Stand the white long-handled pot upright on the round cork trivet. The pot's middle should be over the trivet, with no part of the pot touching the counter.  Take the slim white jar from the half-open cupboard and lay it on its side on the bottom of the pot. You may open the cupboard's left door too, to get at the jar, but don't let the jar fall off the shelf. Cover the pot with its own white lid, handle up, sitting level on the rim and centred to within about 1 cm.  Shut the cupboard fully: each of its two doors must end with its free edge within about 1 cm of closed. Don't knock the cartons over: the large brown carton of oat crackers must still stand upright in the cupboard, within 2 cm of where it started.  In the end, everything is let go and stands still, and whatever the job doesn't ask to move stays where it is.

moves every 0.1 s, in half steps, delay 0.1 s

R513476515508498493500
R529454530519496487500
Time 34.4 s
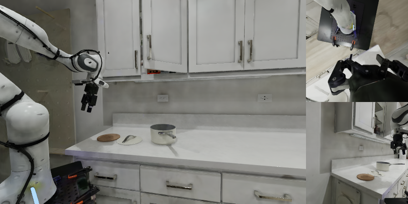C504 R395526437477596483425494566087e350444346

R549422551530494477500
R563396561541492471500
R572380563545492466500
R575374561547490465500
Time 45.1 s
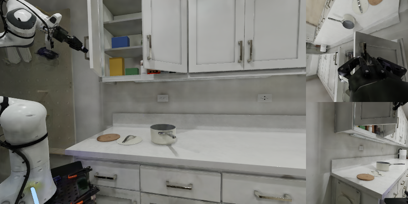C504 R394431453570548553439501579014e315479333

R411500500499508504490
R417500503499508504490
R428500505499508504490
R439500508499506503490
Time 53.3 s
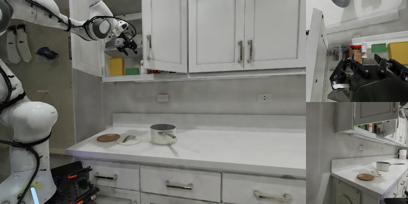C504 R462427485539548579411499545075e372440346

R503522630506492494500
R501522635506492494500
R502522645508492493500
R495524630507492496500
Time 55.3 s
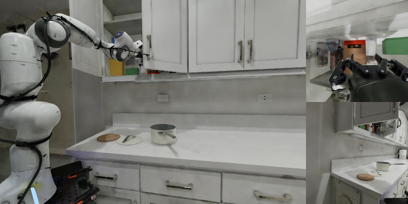C504 R483437527541537583411499545080e388438385

R461534578497492499500
R463534578497492499500
R461534572497494499500
R459532566497494499500
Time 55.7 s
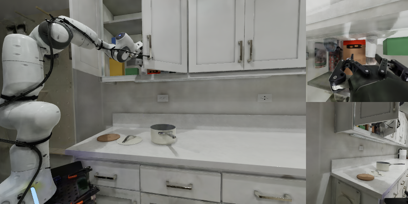C504 R484437530541536584410499544080e388439388

R458530563497494499500
R456530559497494499500
R456528557497494499500
R454530558497494499500
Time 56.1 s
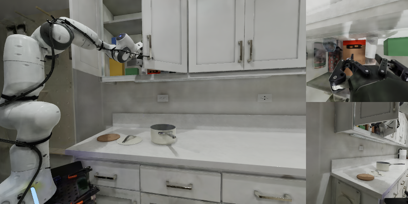C504 R484438531541536584410499544080e389439390

R460526551497494499500
R473518539
R487508519
hold
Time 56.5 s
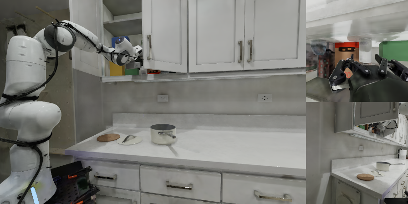C504 R478442538539537584409501541080e388440393

R502494493
R501494491
R501498491
R501500491
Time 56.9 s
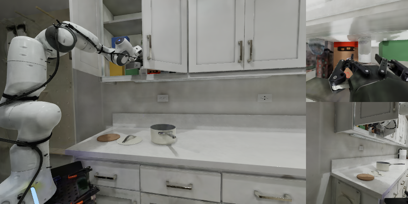C504 R478441539539536585409501542080e388440394

R501502491
R497502492
R496502495
R494502496
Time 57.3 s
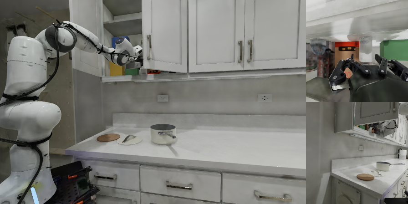C504 R479441539540536584409501542080e389440393

R494504496
R494506496
R495506497
R495506497
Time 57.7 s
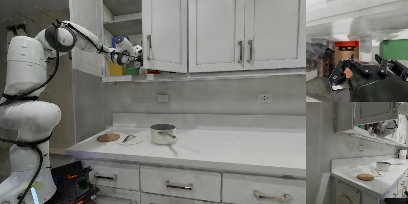C504 R479441538539537584409501542080e388440393

R497506497
R497504499500500500460
R499502498500500500460
R500500500500500500460
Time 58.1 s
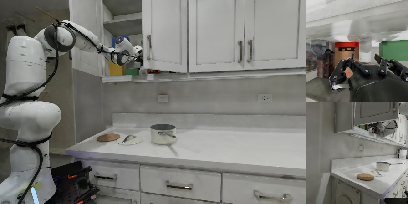C504 R478442538539537584409500542072e388440393

R500498500500500500460
R500498500500500500460
R500500500500500500460
R501500502500500500460
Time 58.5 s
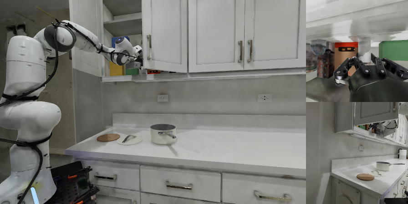C504 R478442538539537584409500542046e388440392

R501500502500500500460
R502500499500500500460
R501500502
R501500502
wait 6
R492486484
R485472467498500501490
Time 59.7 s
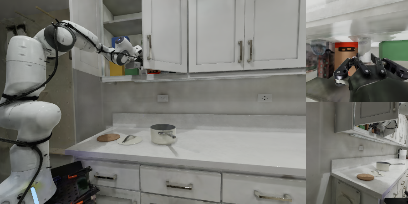C504 R478442538539537584409500542046e388440392

R473472439495500504490
R461476416491500505490
R454484399490500508490
R463492420494500506490
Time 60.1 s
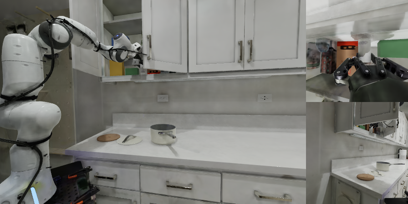C504 R476438532539541583409501542046e387439386

R460510418492500507490
R460526418490500508490
R460536412488502508490
R468526429492500507490
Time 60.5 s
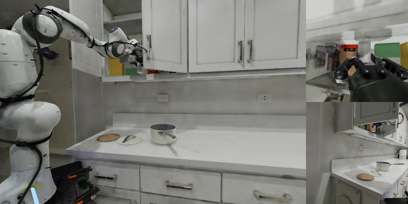C504 R471439521538547580409501542046e384437375

R478542440492502507490
R488562451492504507490
R496582457490506508490
R499568466492506507490
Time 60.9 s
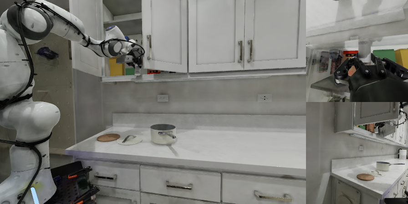C504 R468446512537553577410500543046e382436367

R503570472494506506490
R504570475494506506490
R509578476494506506490
R508562480497506503490
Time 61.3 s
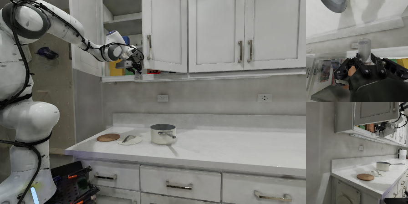C504 R468459508536559572411500545046e381436365

R511562482497506503490
R511564482497508503490
R513574481495508504490
R512556485499508503490
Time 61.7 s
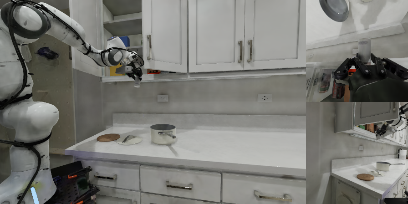C504 R469472505535565568412499547046e381436365

R515560487499508503490
R517564488499508503490
R520574489496508501490
R519560494498508501490
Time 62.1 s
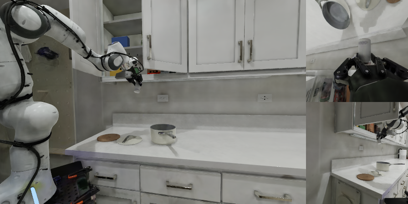C504 R469483502535569563413499549046e381436365

R521562495498508501490
R521566495496508501490
R525576494494508502490
R524560496498508501490
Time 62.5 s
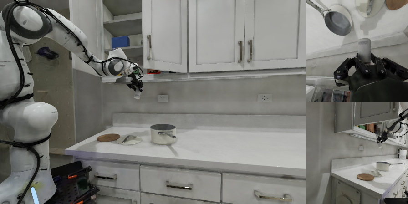C504 R470495500535573559414499551046e381436367

R525564498498508501490
R525568498496508501490
R526576496495510504490
R525560498498508501490
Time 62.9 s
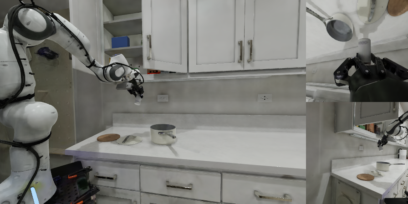C504 R471507497534577554416499554046e383436370

R535560499498510501490
R544562498496514501490
R550570498495516504490
R547556501497514503490
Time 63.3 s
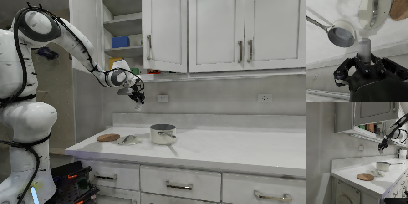C504 R474519495533581548418499557046e385437375

R557552506497516503490
R570548508497520503490
R585550509495524504490
R578538514497520503490
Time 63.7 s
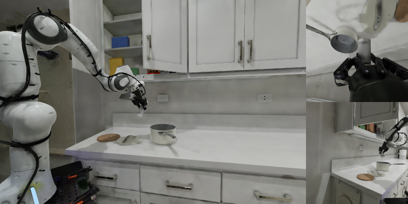C504 R479529492533584542423498564046e388438381

R588534517495522504490
R596530516494526506490
R608528514492530507490
R596520516493524504490
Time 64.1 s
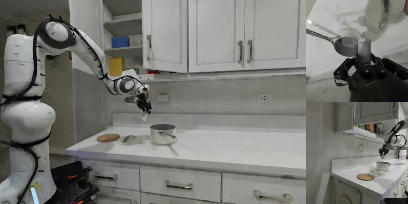C504 R488536491533587535430498572046e393440388

R601520519493526504490
R601520519493526504490
R601518519493528504490
R597516518493524504490
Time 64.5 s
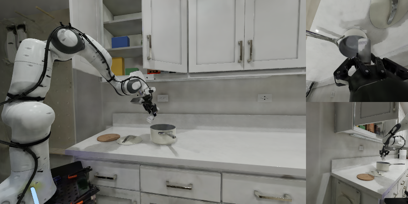C504 R499541491533590527440498580046e398443396

R575508521496518501490
R566506522498514501490
R558502521498514501490
R553500520498512501490
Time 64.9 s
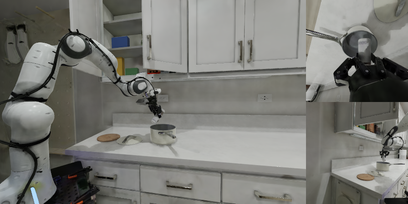C504 R508544491533592521447500585046e403447402

R549500520500512500490
R545498521500510500490
R541500520500510500490
R540498518500508500490
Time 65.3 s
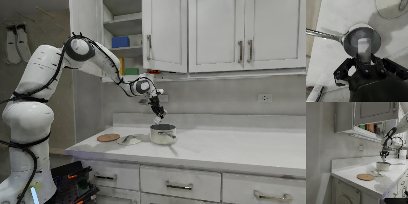C504 R512545491533593517452501587046e405450405

R538498519502508499490
R536498520502506499490
R530496520
R523494520
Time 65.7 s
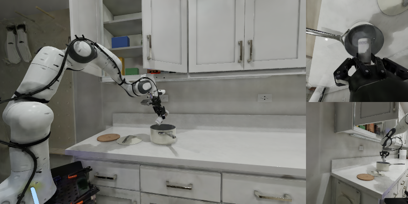C504 R515546491533593515454501589046e407452407

R520492521
R515490520
R515490518
R515490518
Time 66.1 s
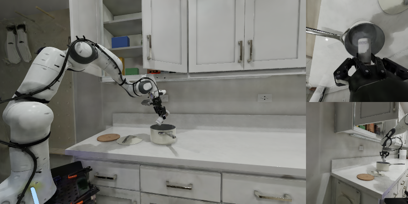C504 R516546491533593515454501589046e408452408

R512494517
R508496512
R503500508
R499500504
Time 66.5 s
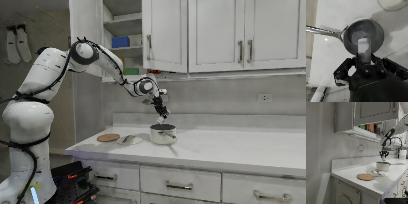C504 R518545493533593516456500590046e408453409

hold
hold
R499498496
R499498496
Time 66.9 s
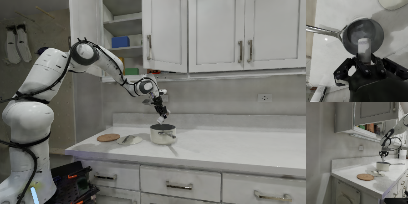C504 R518545494533593516456500590046e408454410

hold
hold
hold
hold
hold
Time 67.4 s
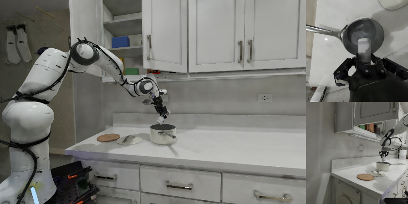C504 R518545493534593516455501589046e408454410

hold
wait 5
R492522496495502510490
R487544494490502520490
R487570494485500532490
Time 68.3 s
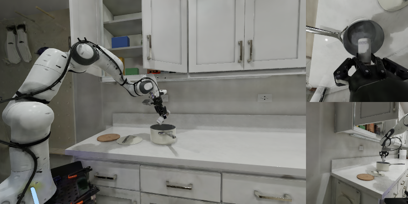C504 R517547492531594515455501590046e409454410

R494588500483500537490
R508580506487500530490
R516590509485500530490
R515598512482502535490
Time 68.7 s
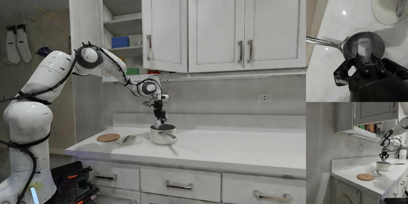C504 R512556490513599507455500589046e413458413

R516578516486502528490
R523584518485502532490
R525590517482500535490
R525574517486500528490
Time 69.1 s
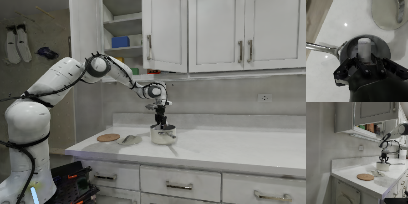C504 R510566489496600498455500589046e421469418

R531578517487502525490
R528578516489502523490
R524572515491502522490
R526568515494504515490
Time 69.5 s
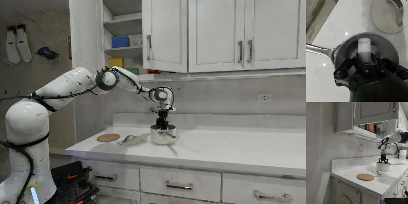C504 R509574489480597490454500589046e430486422

R528564514496504508490
R525558511
R522544509e523594499
R517540507501506497490
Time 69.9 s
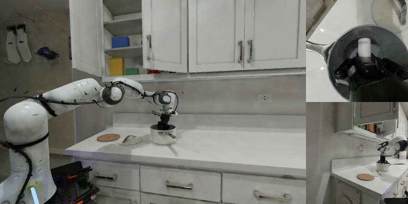C504 R511580490474596487453499588046e436502423

R516534503499508498490e510544499
R515534499499508496490e508534497
R515536495499510496490e506530498
R516538492496510495490
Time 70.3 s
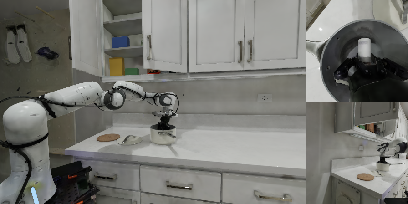C504 R511583492473596488452497588046e438507423

R517534494496510495490e501520502
R513532496496508493490
R514532497496506493490e501518502
R514532497496506493490e501518502
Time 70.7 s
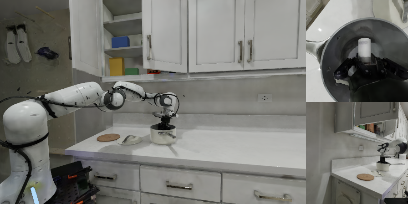C504 R511583491473596489453497588046e438508423

R514532497496506493490
R514532497496506493490
R511530496496506495490
R509526497496506495490
R507518496497504497490
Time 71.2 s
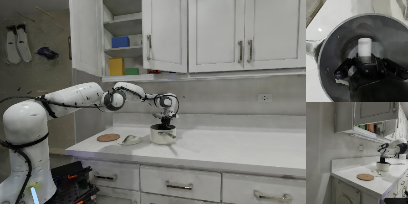C504 R512585491474596489455498589046e438509423

R505518496
R505518496
R505518496
R505518496497502499516
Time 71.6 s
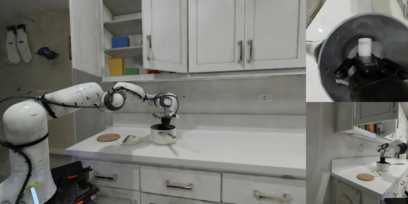C504 R512585491474596489455499590046e438509423

R505518496497500499516
R505518496497500499516e500510500
R503514497499500498511e500506500
R503500503e500496500
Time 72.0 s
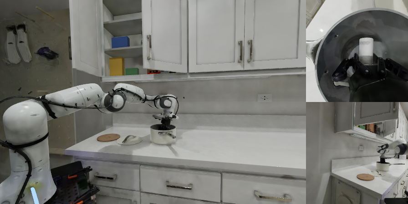C504 R512588490475596487455501589061e438510423

R501488504e499490498
R496488499
R494488500
R494488500e500490500
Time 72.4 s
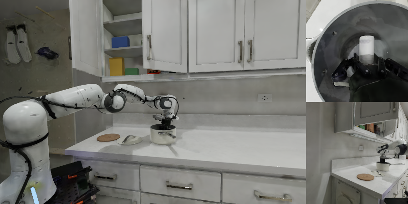C504 R513589491476596488456500590062e438511423

R495488497e500490500
R495490497e500492500
R494492496
R497476499501498496500
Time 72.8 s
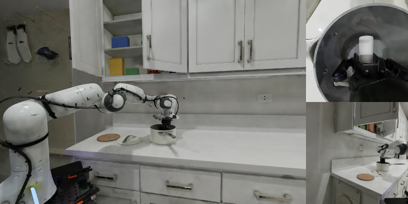C504 R513588491476596489456500590062e438509423

R497466497504498492500e475396500
R497436497507498483500
R491404492512498473500
R485382486517498463500
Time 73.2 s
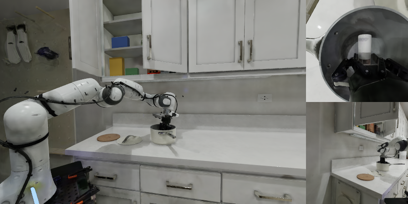C504 R517582494484598493457499590062e435498423

R461400465513498464500
R426468424504498473500
R404586391488500496500
R401668381479502511500
